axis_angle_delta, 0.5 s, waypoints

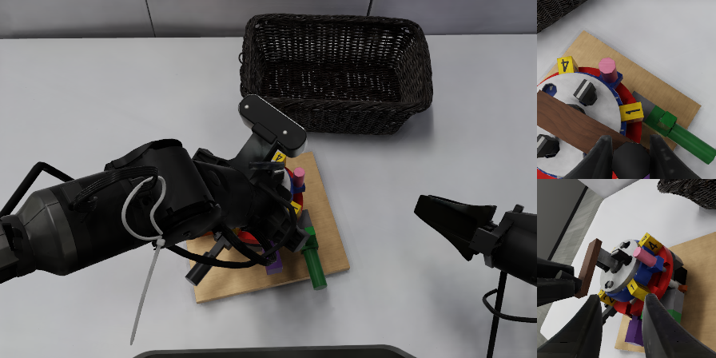R 235 -173 207, 58 77 -26, 40 -55 -74, 24. L 256 -4 189, 42 -39 -82, -68 -73 0, 18. Camera -9 9 698, 50 -1 -87, -1 -100 1

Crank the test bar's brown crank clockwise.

right position: 0.0 0.0 0.0; rotation: -0.55 -0.83 -0.05 0.1; gripper: 2.4
left position: 0.8 5.5 -0.6; rotation: -0.57 0.75 -0.33 0.8; gripper: 0.0
